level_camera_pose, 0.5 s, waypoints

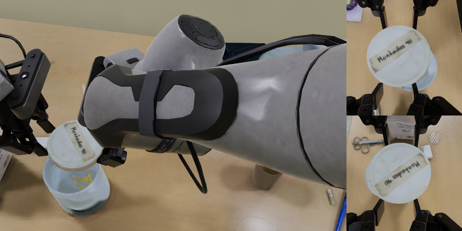R -86 679 416, -42 91 4, 9 0 100, 51. L -203 681 430, 41 91 -5, -11 -1 -99, 50. Camera 857, 5 81 59, 100 -6 0
R478670354458591504509500600051 L449670358541591495489499401050

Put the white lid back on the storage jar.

R474674348458591504510500599050 L447674352542591496490500401050
